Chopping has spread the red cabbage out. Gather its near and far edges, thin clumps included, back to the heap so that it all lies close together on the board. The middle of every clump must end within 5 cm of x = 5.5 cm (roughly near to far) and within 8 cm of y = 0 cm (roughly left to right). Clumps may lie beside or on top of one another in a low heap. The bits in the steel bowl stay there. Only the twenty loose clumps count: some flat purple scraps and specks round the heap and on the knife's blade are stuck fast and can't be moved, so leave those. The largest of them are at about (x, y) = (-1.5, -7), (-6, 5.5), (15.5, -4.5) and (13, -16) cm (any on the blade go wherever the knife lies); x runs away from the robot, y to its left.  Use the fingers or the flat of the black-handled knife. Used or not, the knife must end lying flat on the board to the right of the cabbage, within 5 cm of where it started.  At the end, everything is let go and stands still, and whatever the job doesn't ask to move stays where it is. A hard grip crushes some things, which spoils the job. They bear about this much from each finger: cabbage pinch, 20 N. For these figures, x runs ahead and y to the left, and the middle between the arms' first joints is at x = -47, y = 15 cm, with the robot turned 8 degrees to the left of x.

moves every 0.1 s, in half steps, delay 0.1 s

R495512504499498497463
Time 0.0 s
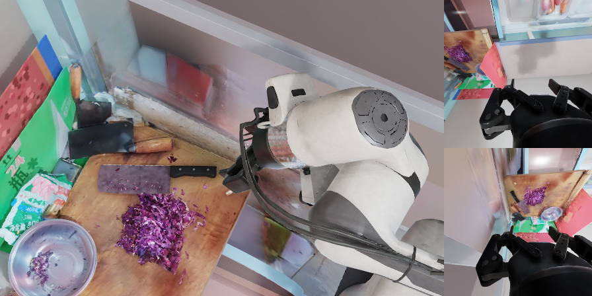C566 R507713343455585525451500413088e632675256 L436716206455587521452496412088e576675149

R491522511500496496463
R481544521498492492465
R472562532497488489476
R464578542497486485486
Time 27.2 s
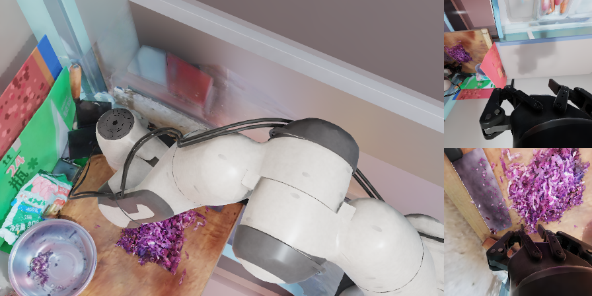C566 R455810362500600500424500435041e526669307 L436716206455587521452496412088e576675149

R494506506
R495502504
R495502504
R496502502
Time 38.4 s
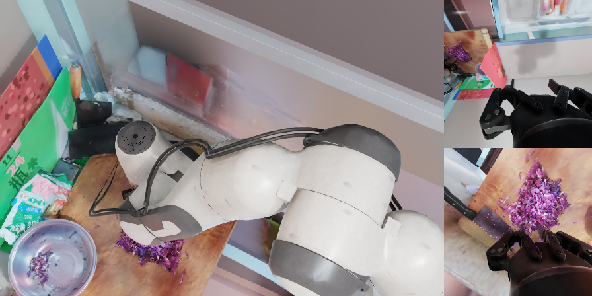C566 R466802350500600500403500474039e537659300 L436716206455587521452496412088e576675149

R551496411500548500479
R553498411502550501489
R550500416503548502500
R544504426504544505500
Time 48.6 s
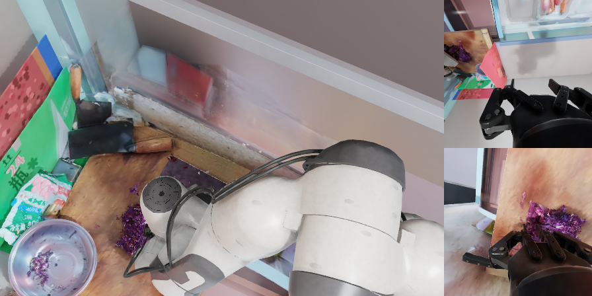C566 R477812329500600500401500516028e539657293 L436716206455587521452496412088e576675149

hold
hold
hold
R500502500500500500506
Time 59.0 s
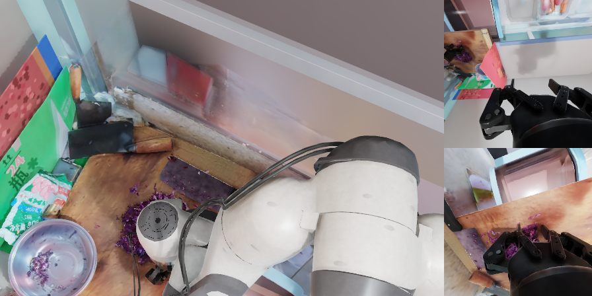C566 R476810317501600501434501425056e543655293 L436716206455587521452496412088e576675149

R488516509
R488518509
R488518509
R488518509
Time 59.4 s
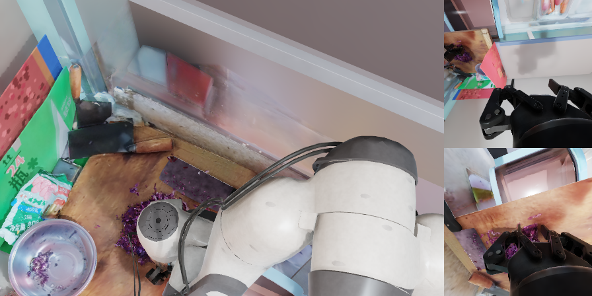C566 R476810317501600501434501425056e543655293 L436716206455587521452496412088e576675149

R488518509
R488518509
R488518509
R488518509
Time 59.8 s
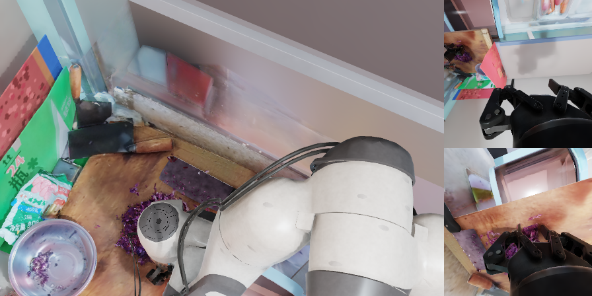C566 R476811317501600501434501425056e542655293 L436716206455587521452496412088e576675149

R488518509
R488518509
R488518509
R485516510
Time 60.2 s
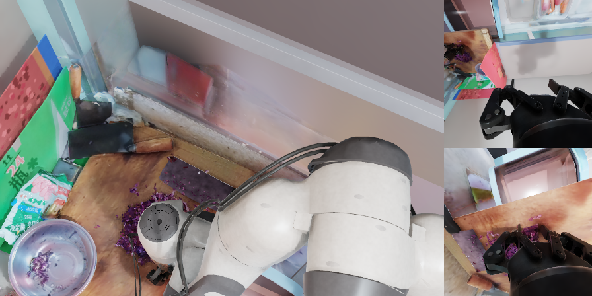C566 R477812317501600501434501425056e542656293 L436716206455587521452496412088e576675149

R485514510
R485514510
R485512510
R488512509
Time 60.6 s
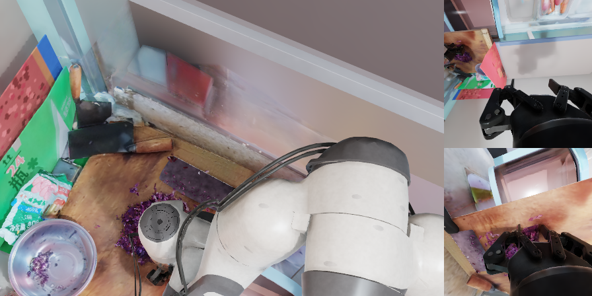C566 R476812317500600501434501425056e541656294 L436716206455587521452496412088e576675149

R489510507
R493506505
R495502501
hold
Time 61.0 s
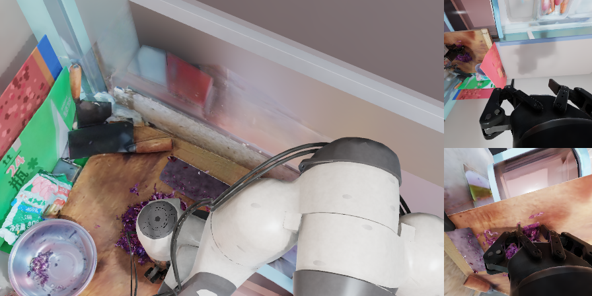C566 R475814318500600500435500424056e539657294 L436716206455587521452496412088e576675149

hold
R504500498
R504500498
R504500498
R504500498
R504500498
R504500498
R504500498
R504500498
R504500498
R504500498
R504500498
R504500498
R504500498
R504500498
R504500498
R503496499
R503492499
R503492499498500499487
R503492499498500499487
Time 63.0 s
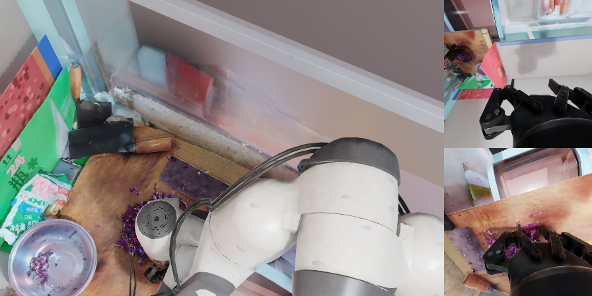C566 R474814318500600500435500424054e539657294 L436716206455587521452496412088e576675149

R503494502498502499490
R505496503
R505496503
R505496503
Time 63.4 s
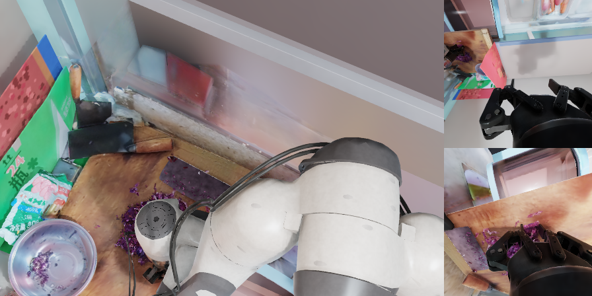C566 R474813318499600500435500424043e539657294 L436716206455587521452496412088e576675149

R505496503
R505496503
R502496504
R501496503
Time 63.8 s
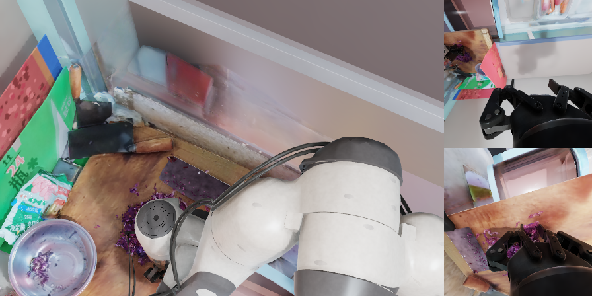C566 R475813318500600500434500424043e539657294 L436716206455587521452496412088e576675149

R499496502
R497496501
R497496501
R497496501
R496496502
R495496501
R496498500
R496498500
hold
R498486499
R499474497
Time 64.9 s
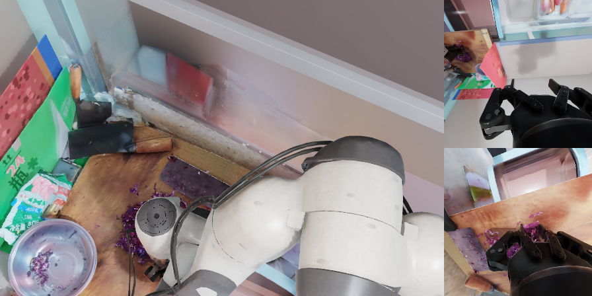C566 R475813318500600499434500425043e540656294 L436716206455587521452496412088e576675149

R502460497502506501500
R505450496501514498500
R503450499501530498500
R499454506501542498500
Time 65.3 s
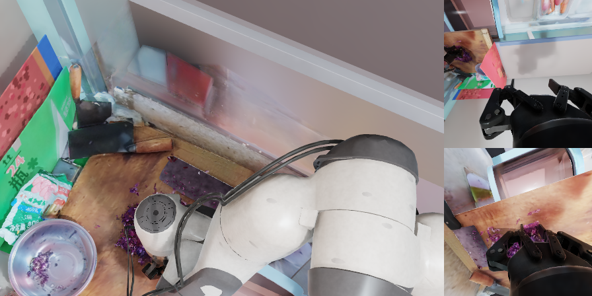C566 R474808319499600499431499428043e544655294 L436716206455587521452496412088e576675149

R492470518501548498500
R489482528502552497500
R483494534502554497500
R475500539502554497500
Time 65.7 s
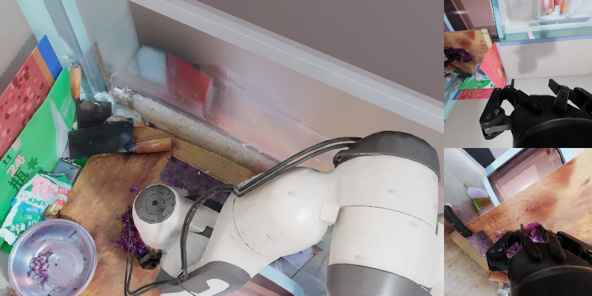C566 R474803321499600499416498446043e548653294 L436716206455587521452496412088e576675149

R470504540502554497500
R465508540500554496500
R464512539500556496500
R463514541501556494500
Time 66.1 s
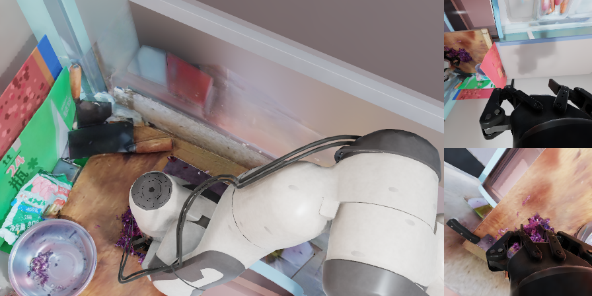C566 R471801326498600499405498470043e548653295 L436716206455587521452496412088e576675149

R462516543501556494500
R462516543501556494500
R462516543500556496500
R463518541500556496500
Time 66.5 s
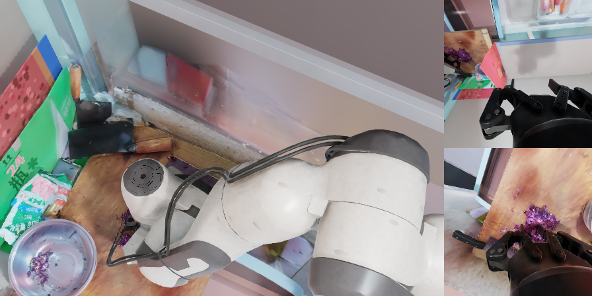C566 R468801332498600499400498497043e544654295 L436716206455587521452496412088e576675149

R469518530502542497500
R472518528503536495500
R474516525501532494500
R475516523501532494500
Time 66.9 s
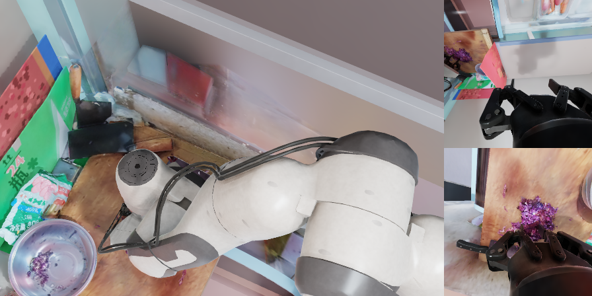C566 R465801336498600500402498518043e541656296 L436716206455587521452496412088e576675149

R474514522500528496500
R477520519502522497500
R479526516502516497500
R483532513500512496500
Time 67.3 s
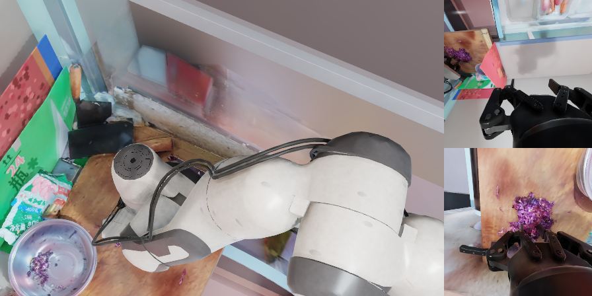C566 R464801339498600499405499530043e540657296 L436716206455587521452496412088e576675149

R484530512500510496500
R484526512502506497500
R485520510502504497500
R486516508
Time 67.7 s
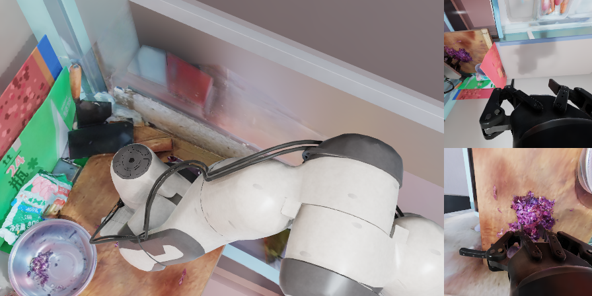C566 R463803339499600499406499533043e538658296 L436716206455587521452496412088e576675149

R484514507
R486514508
R487514506
R491512504
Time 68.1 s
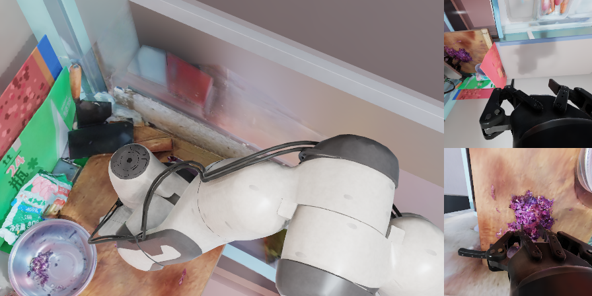C566 R462804340499600500406499534043e536659296 L436716206455587521452496412088e576675149

R496508500
R498502496
R500498496
R501496494
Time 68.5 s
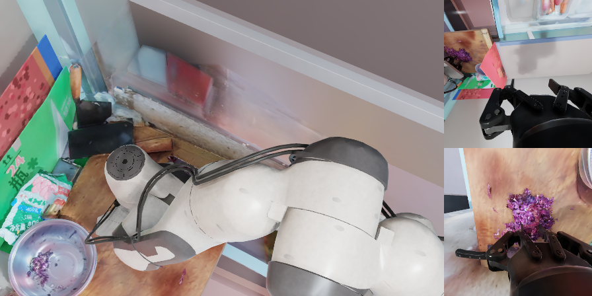C566 R461806341500600500406500535043e534660296 L436716206455587521452496412088e576675149

R502496497
R502496497
R502496497
R502496497
R502496497
R504496498
R503496499
R503496499
R503496499
R503498499
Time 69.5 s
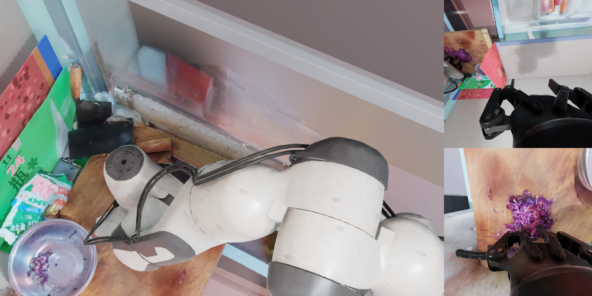C566 R461805340500600500406500534043e534660296 L436716206455587521452496412088e576675149

R504498500
R504500500
R504500500
R504502500
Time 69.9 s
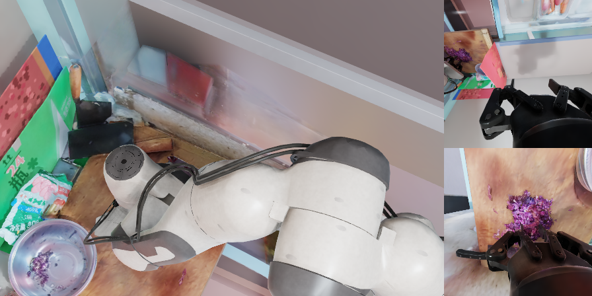C566 R461805340500600500406500534043e534660296 L436716206455587521452496412088e576675149

hold
hold
hold
hold
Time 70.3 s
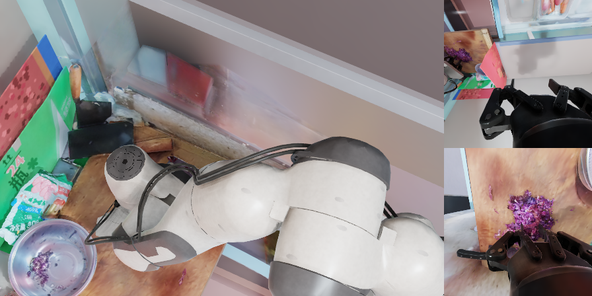C566 R462805340500600500406501535043e535660296 L436716206455587521452496412088e576675149

hold
R499498502502500501513
R499498502502500501513
R497486501502500501510
R496476502
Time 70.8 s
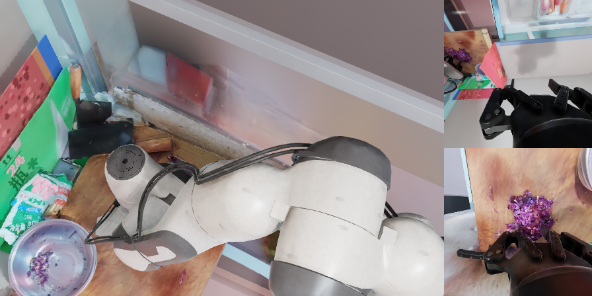C566 R462805340500600500406500535055e535660296 L436716206455587521452496412088e576675149

R485470510501502498500
R475466516
R452474528502506497460
R431484541502506497460
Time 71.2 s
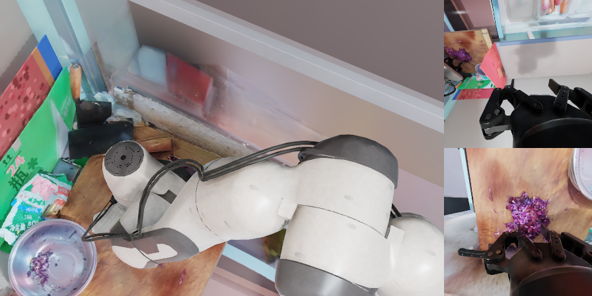C566 R459801340499600499407499536054e536659296 L436716206455587521452496412088e576675149

R414496550502508497460
R408508556503508495460
R426520545501506494468
R434536534501506494478
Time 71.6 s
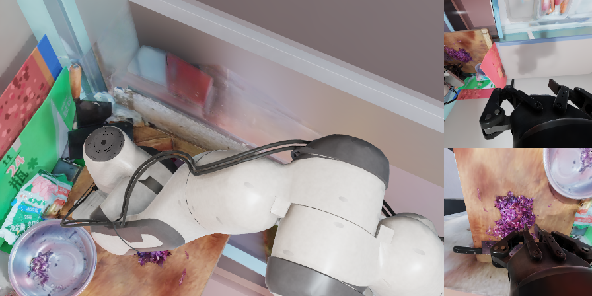C566 R450797346498600500408498539018e533661297 L436716206455587521452496412088e576675149

R443546527501506494487
R458556517500504496500
R468560512
R479558509
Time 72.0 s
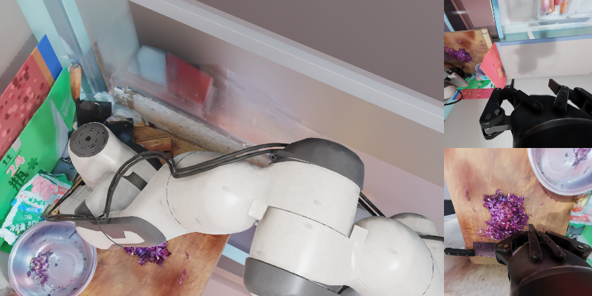C566 R445801349499600500409499541001e527666298 L436716206455587521452496412088e576675149

R482548508
R482540508
R482536508
R482534508
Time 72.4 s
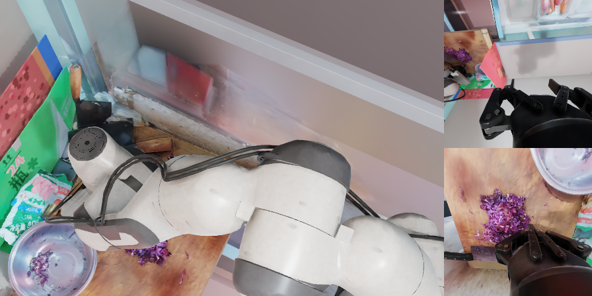C566 R445806349501600499409501542001e524669299 L436716206455587521452496412088e576675149

R481532510
R481530510
R481528510
R479526509
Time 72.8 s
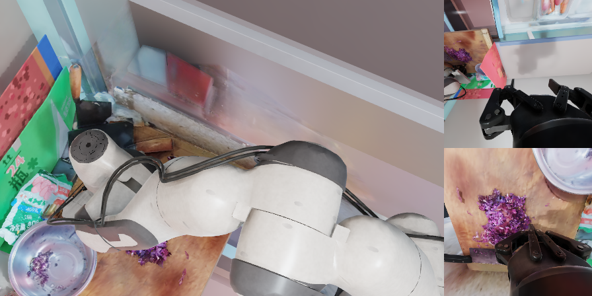C566 R445808348501600499409501542001e523669299 L436716206455587521452496412088e576675149

R479524509
R479524509
R480524511
R480526511
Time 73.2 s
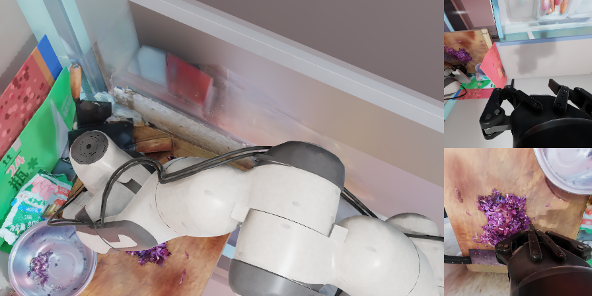C566 R445808348501600499409501542001e523670299 L436716206455587521452496412088e576675149

R480524511
R481522510
R481520510
R479520509
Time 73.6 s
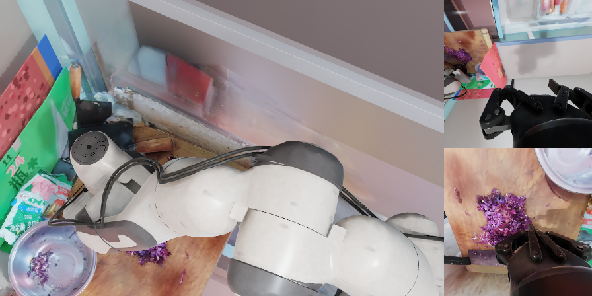C566 R445809348501600499409501542001e522671299 L436716206455587521452496412088e576675149

R482518508
R487514506
R493508505
R498502503
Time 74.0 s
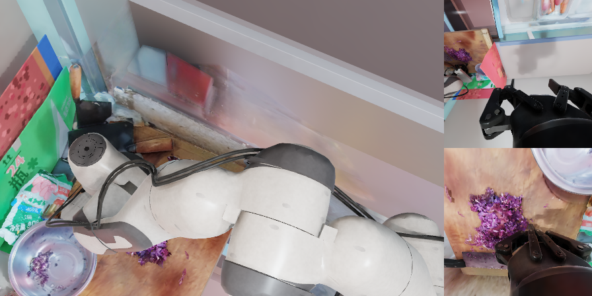C566 R443812349500600500409500541001e520673299 L436716206455587521452496412088e576675149

hold
R503494499
R504494498
R502494497
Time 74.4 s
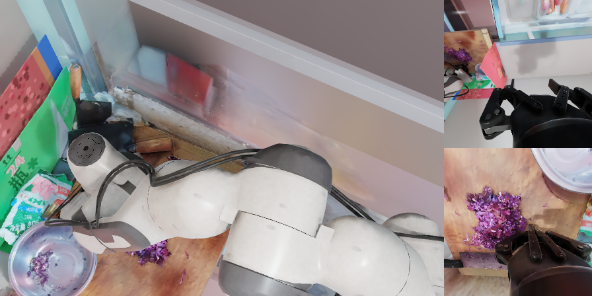C566 R442812350500600500409500541001e520673299 L436716206455587521452496412088e576675149

R502494497
R502496497
R502496497
R504496498
R504496498
R504496498
R505496496
R505498496
R506500497
R506500497
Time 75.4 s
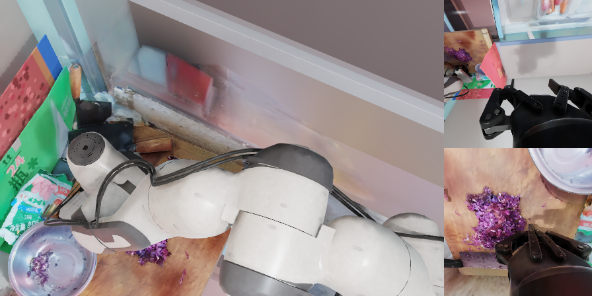C566 R442811350499600500409499541001e520673299 L436716206455587521452496412088e576675149

R506500497
R505500499
hold
hold
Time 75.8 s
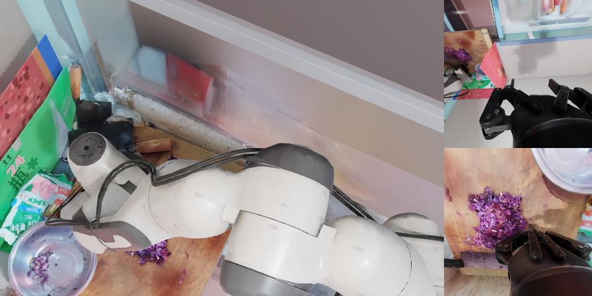C566 R442812350500600500409500541001e520673299 L436716206455587521452496412088e576675149

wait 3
R500502500
R500504500
R500506500
R500508500
R497508501501500498514
R497510501500500500509
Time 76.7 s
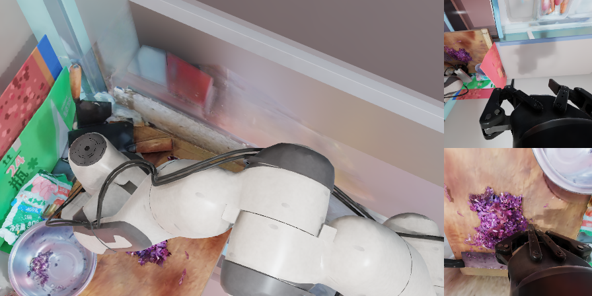C566 R443812349500600500409500541002e520673299 L436716206455587521452496412088e576675149

R496510502500500500516
R498510503500500500507
R498512503500500500517
R498512503501500498510
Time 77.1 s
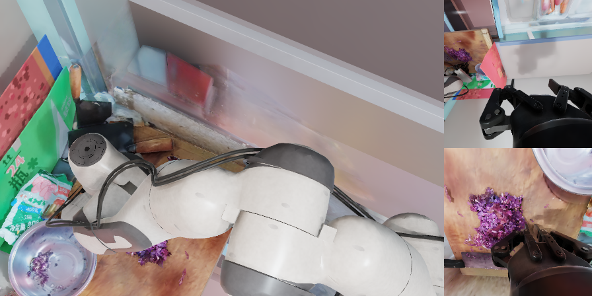C566 R443812349500600500409500541021e520673299 L436716206455587521452496412088e576675149

R498514503500500500517
R498514503500500500509
R498516503500500500517
R497518505501500498509
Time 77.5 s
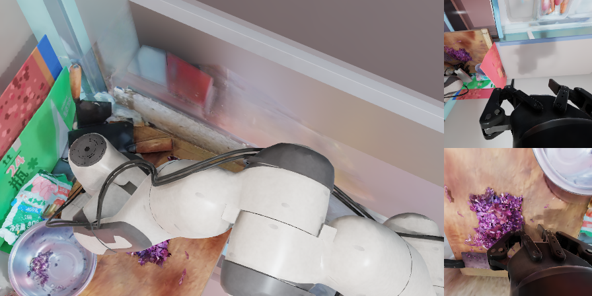C566 R443812349500600500409500541040e520673299 L436716206455587521452496412088e576675149

R497518505501500498517
R497516505501500498509
R497516505500500500507
R495514504
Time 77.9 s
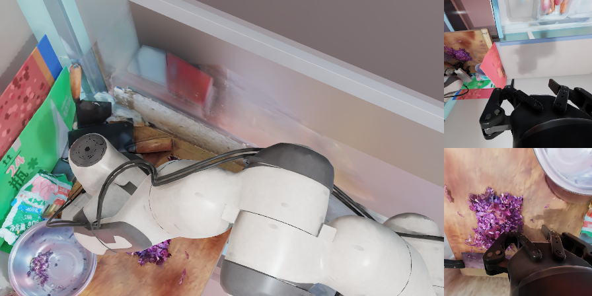C566 R443812349500600499409501541058e520673299 L436716206455587521452496412088e576675149

R494514506
R494512506
R494510506
R494508506
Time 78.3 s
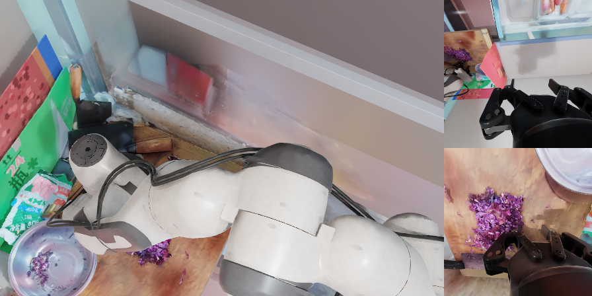C566 R443813349500600499409501541058e520673300 L436716206455587521452496412088e576675149

R494508506
R494508506
R494508506
R494510506
R494510506
R494508506
R494508506
R494508506
R494508506
R494508506
R496500502
R499490502
R499486502502500501484
R499482502502500501484
R504484498503500499468
R507484495503500499478
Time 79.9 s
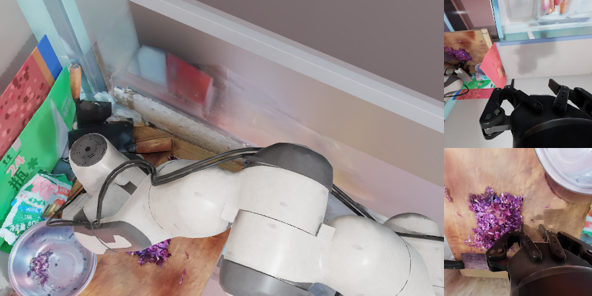C566 R443813349500600499409501541043e520673300 L436716206455587521452496412088e576675149

R510484490503500499460
R515486486503500499466
R517488487503500499476
R519490488503500499486
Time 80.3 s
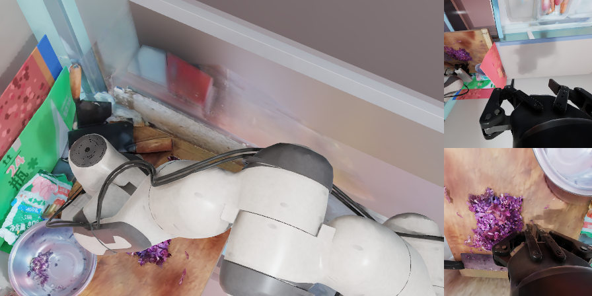C566 R443813349500600499409500541010e520673300 L436716206455587521452496412088e576675149

R519492490
R518494492
R517496494
R517498494
R517498494
R517500494
R517502494
R517504494
R517504494
R517504494
R517504494
R517504494
R517504494
R517504494
R517504494
R517504494
R511504497
R507504500
R506504501
R506504501501502498514
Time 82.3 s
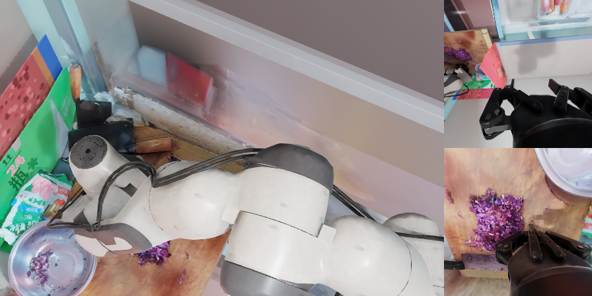C566 R443813348500600499409500541000e520673299 L436716206455587521452496412088e576675149

R506504501501502498513
R506504501501502498520
R506506501501502498511
R506506501501502498517
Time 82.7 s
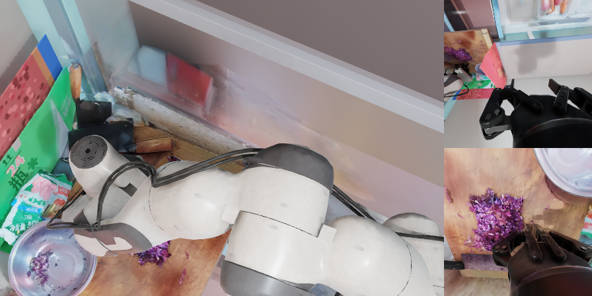C566 R443813348500600499409500541018e520673299 L436716206455587521452496412088e576675149

R504506500501502498509
R504506500501502498514
R504506500501502498506
R504506500501502498505
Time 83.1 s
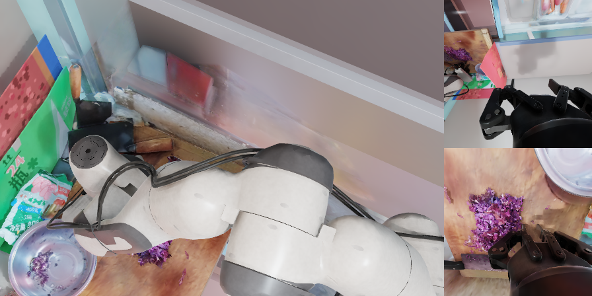C566 R443813348500600499409500541035e520673299 L436716206455587521452496412088e576675149

R504504500
R504504500
R504504500
R504504500
R504504500
R504504500
R504504500
R502490501
R502476501
R499448502501500498463
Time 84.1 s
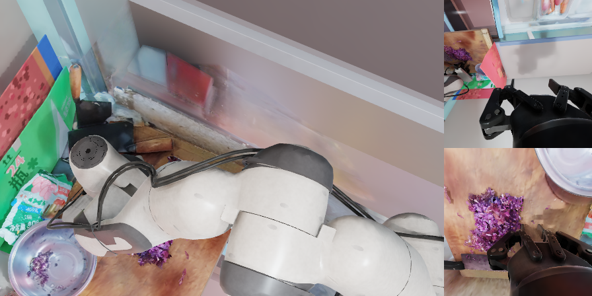C566 R443813348500600499409500541038e520673299 L436716206455587521452496412088e576675149

R498420503501498498463
R506402494501498498466
R514392483500496500476
R539410460500496500486
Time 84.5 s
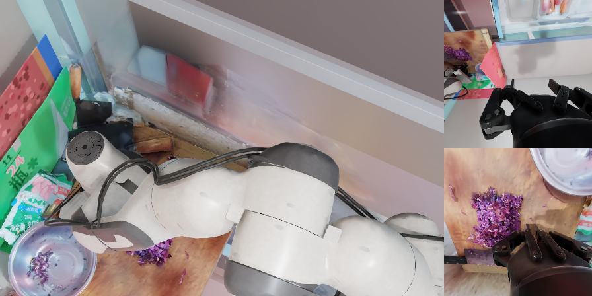C566 R443808349500600500408500540010e522671299 L436716206455587521452496412088e576675149

R564434440500496500495
R565456443
R572466438
R574470439502496501500
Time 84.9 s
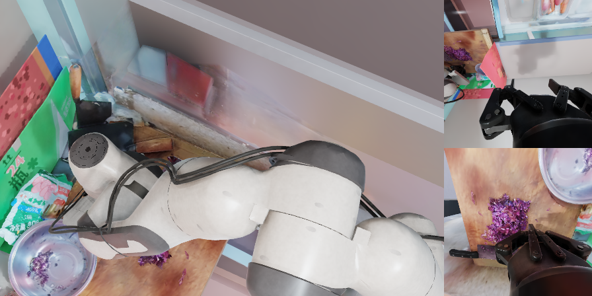C566 R448801343501600499408502538000e529664296 L436716206455587521452496412088e576675149

R578472436502496504500
R584470430502494504500
R586468427501494505500
R584468426501494505500
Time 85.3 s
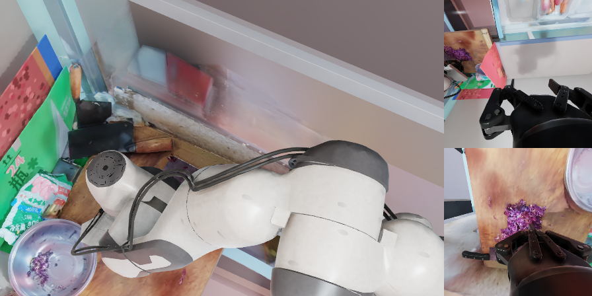C566 R458802334503600499407503536000e536659294 L436716206455587521452496412088e576675149

R584468426501496505500
R584468426500496507500
R566470441500496507500
R554484450500498507500
